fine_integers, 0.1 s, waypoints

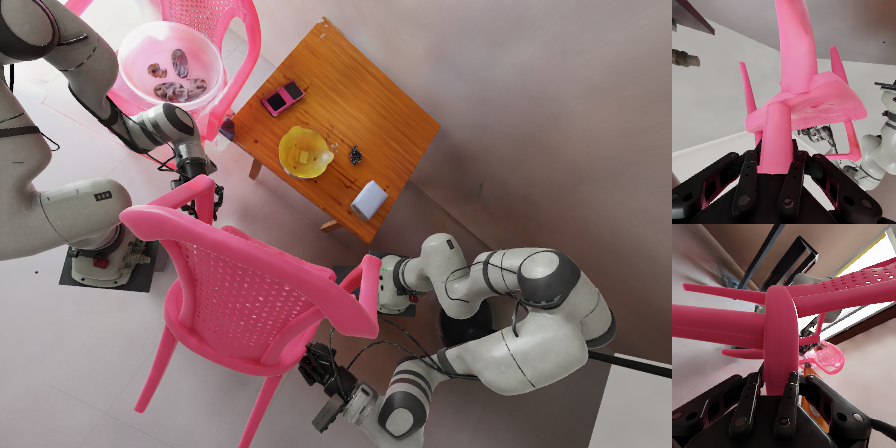R -230 -58 305, 51 76 -40, 70 -9 71, 36. L 73 221 161, -89 -40 23, 35 -91 -20, 46. Camera -58 155 1125, 18 -31 -93, 12 -93 34
-22962,-5833,30550,-15410,-20825,-16911,3555,7347,22107,16128,17654,5753,-23283,4583

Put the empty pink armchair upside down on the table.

-20562,-4998,36379,-15831,-20098,-15432,4,8189,22629,17894,16219,5844,-24699,550
